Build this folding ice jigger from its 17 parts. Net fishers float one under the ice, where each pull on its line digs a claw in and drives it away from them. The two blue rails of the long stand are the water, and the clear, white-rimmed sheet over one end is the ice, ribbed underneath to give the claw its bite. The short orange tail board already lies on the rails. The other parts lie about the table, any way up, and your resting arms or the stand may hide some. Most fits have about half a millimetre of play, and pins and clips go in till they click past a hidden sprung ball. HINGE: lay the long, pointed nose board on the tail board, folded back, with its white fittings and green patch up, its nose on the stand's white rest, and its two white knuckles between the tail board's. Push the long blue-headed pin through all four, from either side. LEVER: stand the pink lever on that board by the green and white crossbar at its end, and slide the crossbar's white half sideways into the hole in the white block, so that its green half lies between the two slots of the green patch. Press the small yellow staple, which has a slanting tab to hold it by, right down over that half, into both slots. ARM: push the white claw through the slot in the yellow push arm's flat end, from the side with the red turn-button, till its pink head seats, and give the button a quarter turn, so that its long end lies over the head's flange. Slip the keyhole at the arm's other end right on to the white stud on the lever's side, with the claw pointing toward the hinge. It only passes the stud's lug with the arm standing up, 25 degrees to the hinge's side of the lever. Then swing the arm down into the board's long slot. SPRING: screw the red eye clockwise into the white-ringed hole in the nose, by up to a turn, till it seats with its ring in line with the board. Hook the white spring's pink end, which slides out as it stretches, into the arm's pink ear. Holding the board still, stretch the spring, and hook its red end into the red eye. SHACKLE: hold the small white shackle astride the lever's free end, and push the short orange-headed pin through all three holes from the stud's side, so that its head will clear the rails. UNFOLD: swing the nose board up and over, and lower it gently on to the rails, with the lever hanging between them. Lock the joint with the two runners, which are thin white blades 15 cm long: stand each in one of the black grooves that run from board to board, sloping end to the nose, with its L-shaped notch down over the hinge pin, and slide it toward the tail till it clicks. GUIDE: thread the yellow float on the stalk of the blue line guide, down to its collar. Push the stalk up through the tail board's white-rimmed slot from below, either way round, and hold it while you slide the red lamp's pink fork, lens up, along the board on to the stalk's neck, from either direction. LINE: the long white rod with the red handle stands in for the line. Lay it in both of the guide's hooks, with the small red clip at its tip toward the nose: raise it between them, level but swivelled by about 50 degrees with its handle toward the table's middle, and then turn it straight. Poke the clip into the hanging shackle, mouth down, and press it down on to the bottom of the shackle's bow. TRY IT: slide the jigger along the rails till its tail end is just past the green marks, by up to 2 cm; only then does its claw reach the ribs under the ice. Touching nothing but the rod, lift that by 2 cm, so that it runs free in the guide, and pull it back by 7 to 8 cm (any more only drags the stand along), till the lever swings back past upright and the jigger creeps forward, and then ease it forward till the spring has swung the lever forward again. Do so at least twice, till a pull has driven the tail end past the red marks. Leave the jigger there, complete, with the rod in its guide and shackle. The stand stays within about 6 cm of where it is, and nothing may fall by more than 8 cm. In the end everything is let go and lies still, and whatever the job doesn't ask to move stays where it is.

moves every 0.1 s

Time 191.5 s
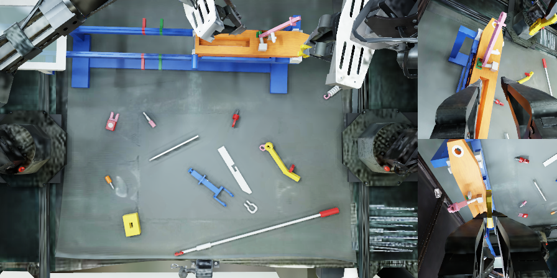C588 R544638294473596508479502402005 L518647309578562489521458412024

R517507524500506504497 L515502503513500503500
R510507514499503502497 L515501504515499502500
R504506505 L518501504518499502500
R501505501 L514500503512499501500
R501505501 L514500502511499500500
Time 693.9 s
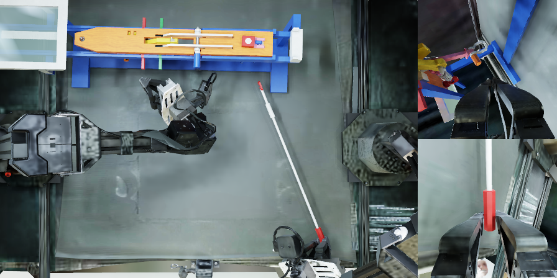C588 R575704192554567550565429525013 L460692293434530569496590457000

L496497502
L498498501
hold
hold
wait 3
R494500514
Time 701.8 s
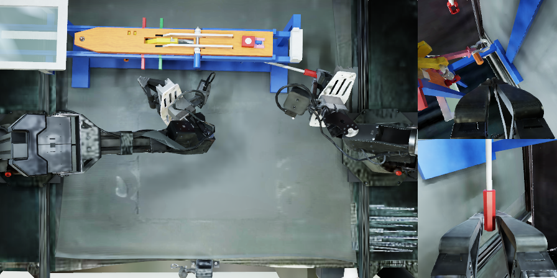C588 R568694297491569572519430569013 L459691293434528570495591459000

R498504503
R499504500
R499504500
R499504500
R499504500
R500504500
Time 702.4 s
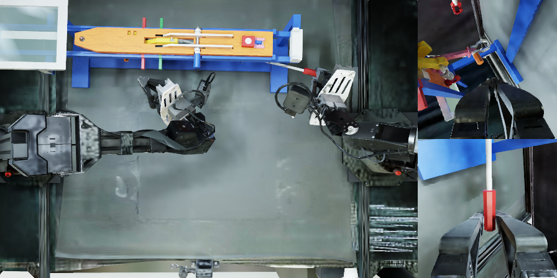C588 R568695297491569572518430569013 L459691293434528570495591459000

R499503500
R499501500
hold
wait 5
R497500505500497501490
R494502510500493501490
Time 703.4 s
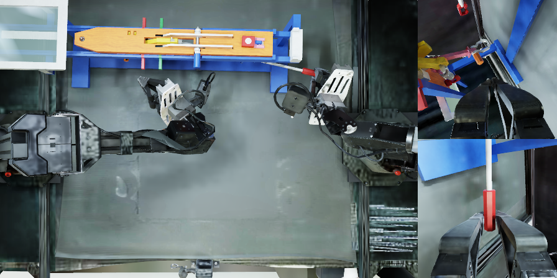C588 R567695298489569571516430570013 L459691293434528570495591459000

R497502509501494500490
R498503508500494499490
R499504507500494498490
R501505508500494498490
R501504505500496499490
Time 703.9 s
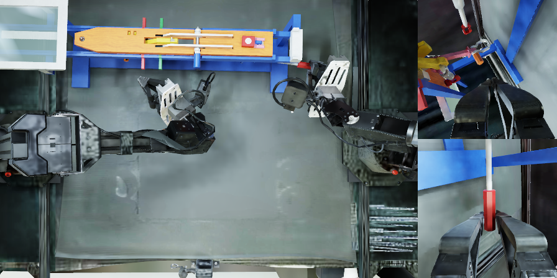C588 R564695302483569571511430571013 L459691293434528570495591459000

R502505504500496499490
R501505504500495498490
R501505506500495498490
R501505506500495498490
R502504503500497498490
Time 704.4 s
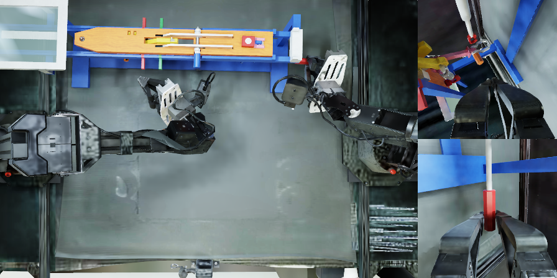C588 R563696305478568570507430571013 L459691293434528570495591459000

R503504500
R503504498
R503503498
R503503498
R504503498
R503502498
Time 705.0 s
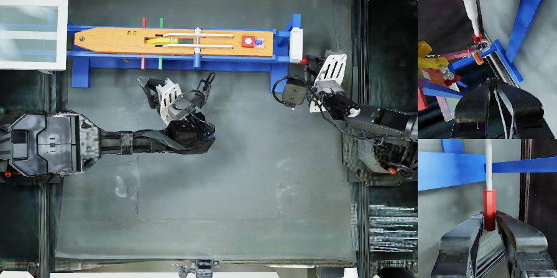C588 R563696306478568570505430571013 L459691293434528570495591459000

R502502498
hold
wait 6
R498499500
R497499500
R495498501500499501490
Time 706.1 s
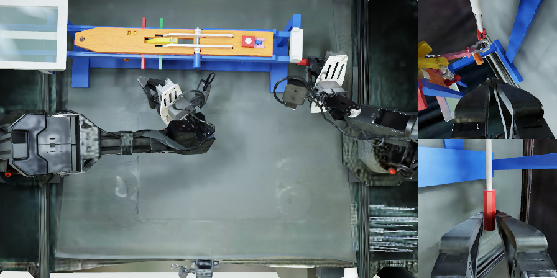C588 R564697305479569569505430571013 L459691293434528570495591459000

R493497501
R494497501
R494496501
R494497501
R494497502
R493496501
R494497501
R495497501
R497498501
R498499501
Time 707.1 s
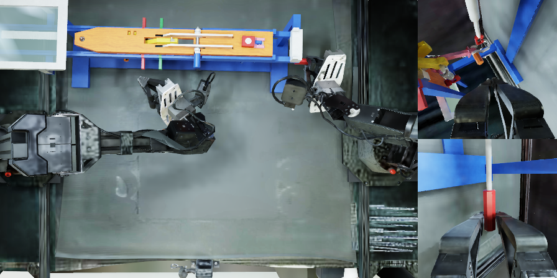C588 R563696305478569569505430571013 L459691293434528570495591459000

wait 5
R498499501
R496500501
R495500501
R494500502
R494500501
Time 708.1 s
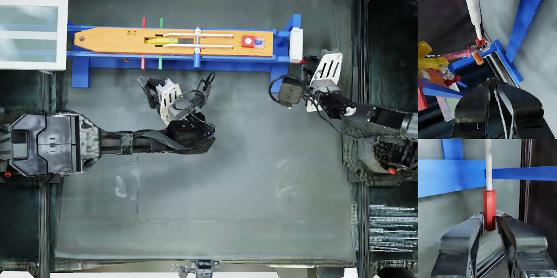C588 R561696306478569569504430571013 L459691293434528570495591459000

R494500501
R493499501
R494499501500499500490
R495499502
R495500501
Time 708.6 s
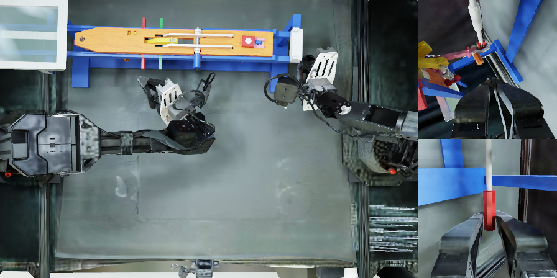C588 R558696307477569569504430571013 L459691293434528570495591459000

R497500501
R498500501
hold
hold
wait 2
L500500493506500495500
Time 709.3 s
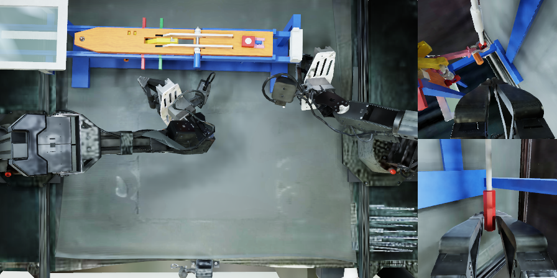C588 R557696307477569569503430571013 L459691293434528570496591460000

L500499485513500491500
L501498483517502488500
L502497483518503488500
L502497487517503488500
L501498491517503488500
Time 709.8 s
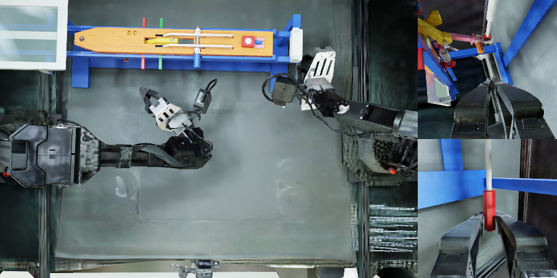C588 R557696307477569569503430571013 L460691287439521577514598484000

L501498493517503487500
L501498494517503487500
L502497495517504486500
L502497495516505486500
L502498497515506486500
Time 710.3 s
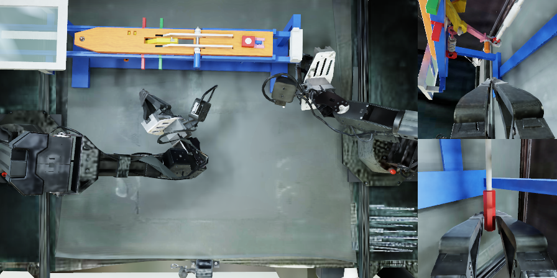C588 R557696307477569569503430571013 L460690286447513584536593508000

L502498498515506485500
L502499500514506485500
L502498501514507485500
L502499503513507485500
L503498503513508484500
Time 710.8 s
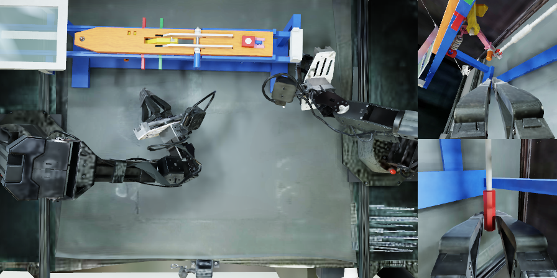C588 R557696307477569569503430571013 L461689286457506590559577523000

L503499505512508484500
L503499506511508484500
L503499508511508484500
L503499509510509484500
L503499511509510483500
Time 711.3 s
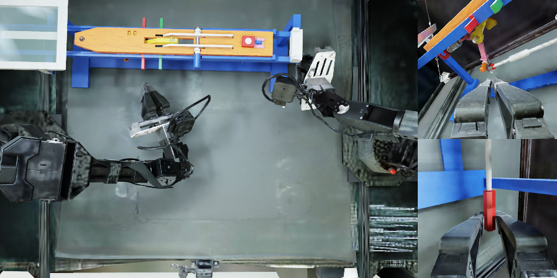C588 R557696307477569569503430571013 L463688290468500595580553527000

L503499513509510483500
L503500514508509483500
L502500517507509484500
L501500521507509484500
L501500522506510484500
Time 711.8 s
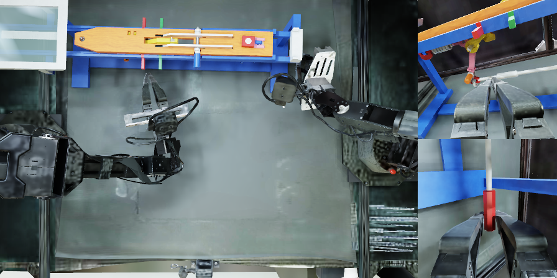C588 R557696307477569569503430571013 L465687296483495598595524518000

L501501524505510484500
L502500525504510485500
L500501519503506491500
L499503516501503495500
L499507514501503497500
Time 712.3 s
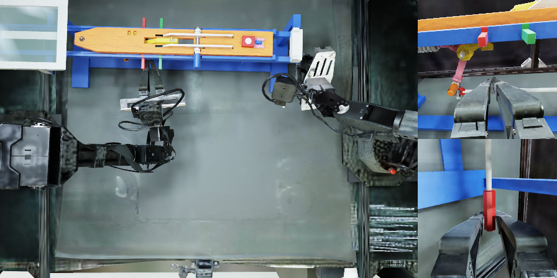C588 R557696307477569569503430571013 L466686304492492599600503508000

L498507515501502498500
L498508514500502499500
L497508512500501500500
L498508510500501500500
L498508510500501500500
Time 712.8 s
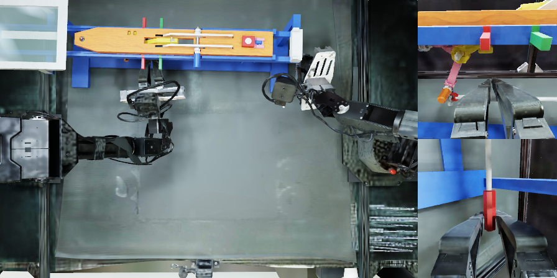C588 R557696307477569569504430571013 L467687309495492600600496505000

L497509511500501501500
L496509509
L496509506
L496509503
L496508502500500503500
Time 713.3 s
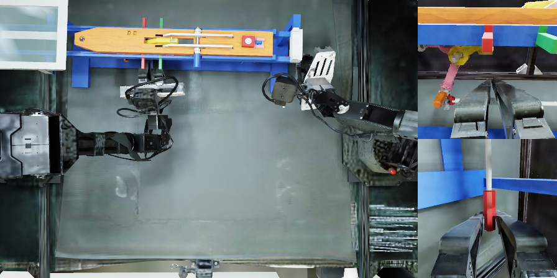C588 R557696307477569569504430571013 L467687311496491600600495503000

L496508502
L496508502500499503500
L497506502
L498504501
L498501501
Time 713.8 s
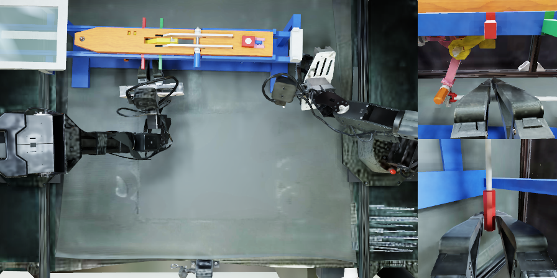C588 R557696307477569569504430571013 L466689311496492600600497504000

hold
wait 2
L500503500
L500506500
L500507500
L501506499
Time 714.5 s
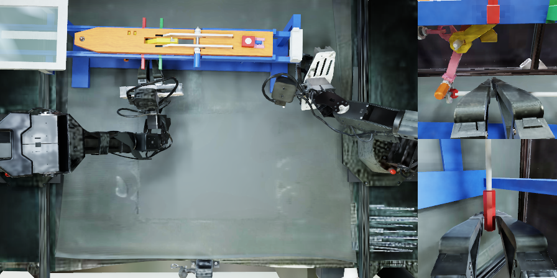C588 R557696307477569569504430571013 L465691311496491600600498504000

L501504500
L502504499
L502504499
L503504499
L503506500
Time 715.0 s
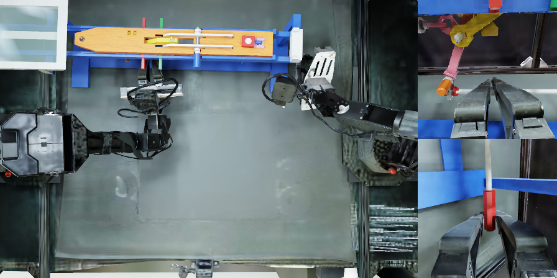C588 R557696307477569569504430571013 L465693311495491599600498505000

L502507500
L502508500
L502509500
L502510500
L503511500
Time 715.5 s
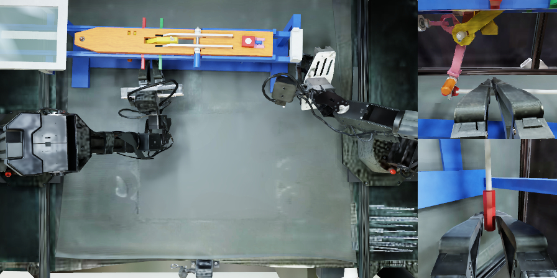C588 R557696307478569569504430571013 L465693311495489599600496505000

L503513499
L500500500500500500500
L500500500
L501498499
L500498500
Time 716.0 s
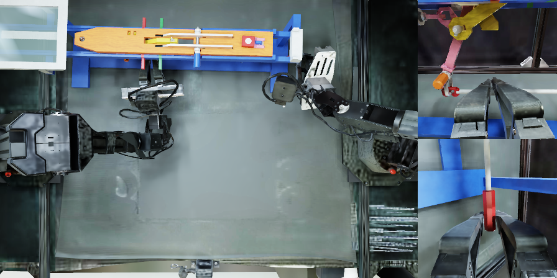C588 R558696307478569569504430571013 L465694311495489599600496505000

L500498499
L500494500
L501490500
L501485500
L500485500
L500488499
L501493499
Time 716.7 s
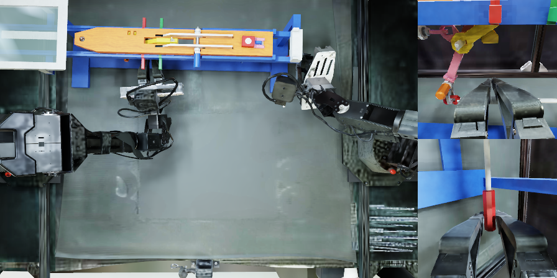C588 R557696307478569569504430571013 L465690311494489599600496505000

L501495500
L501497499
L501496499
L501496499
L501497499
L501498500
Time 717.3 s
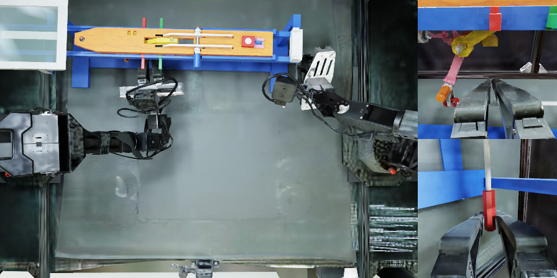C588 R557696307477569569504430571013 L465689311495489599600496505000

hold
hold
hold
hold
R500500500500500500523
R500499500500500500523
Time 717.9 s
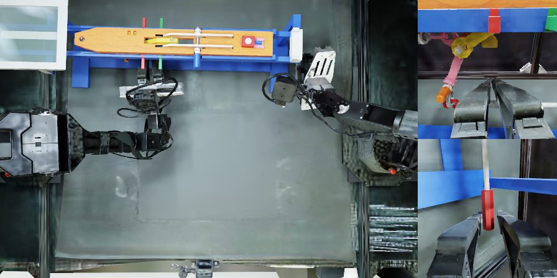C588 R557696307477569569504430571025 L465689311495489599600496505000

R500500499500500500517
hold
hold
hold
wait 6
R503488492 L502501491500500503500
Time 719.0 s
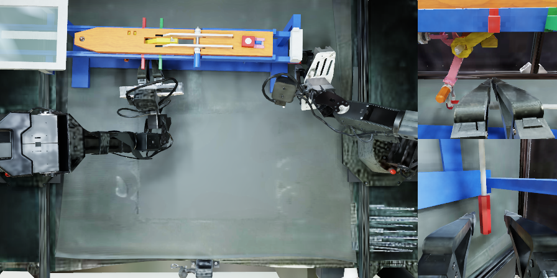C588 R558696307478569569504430571034 L465689311495489599600497505000

R506476483499501500500 L504501482499500506500
R506468477498501500500 L506502475498500509500
R505464486495504499500 L509500479498500510500
R503460498493507499500 L510500488498499511500
R502458505492509499500 L510499494498499512500
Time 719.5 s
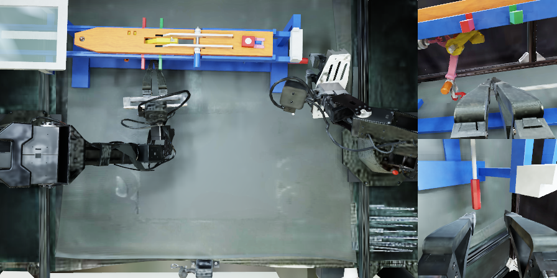C588 R560682301483573566503433575034 L468689304496491600599514506000

R502471505494508500500 L506501497498499508500
R501470506492508500466 L508501497497499510534
R499464506488508499466 L511501495497500513534
R500466507489509500480 L511501495497500511524
R497468505486508501500 L512501494496500513505
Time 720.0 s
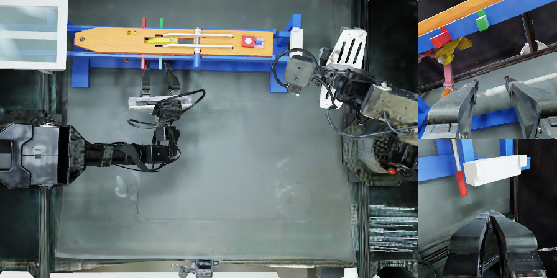C588 R562668302492583556510445583000 L471689304495495600594533506033

R492468503482507501500 L514500493496500517500
R486471503479505504500 L516501493495501519500
R482475503479503507500 L517501492495502519500
R477481503480500511500 L517501493496502519500
R474484503482497514500 L517501493496502519500
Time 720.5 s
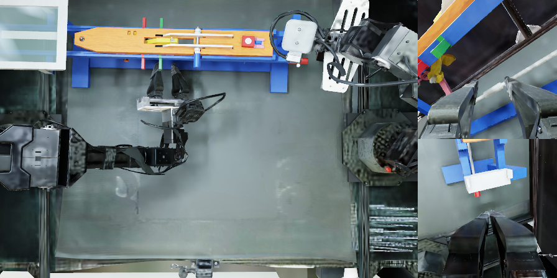C588 R556658301488595528516474595000 L476689302497501600578562502034

R471489506484495516500 L516502492496502519500
R470492507486494517500 L516503492496503519500
R468494509489493520500 L516503492496504519500
R468497511491493521500 L516502493496504519500
R473508513494494520500 L516502493496504518500
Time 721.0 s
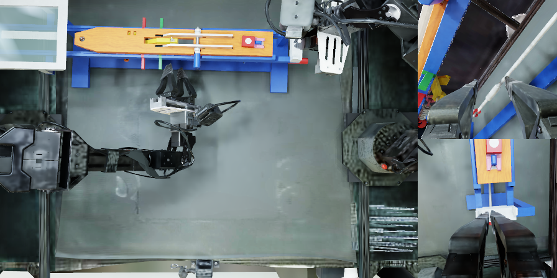C588 R545658302465594507508495600000 L481689300499506600556583495034

R479516513497495516500 L515502493497503516500
R485522510498497512500 L513502494497503512500
R491515506498499507500 L514502493497504513500
R496507504499501504500 L515502492497504516500
R499502503 L517501492497505518500
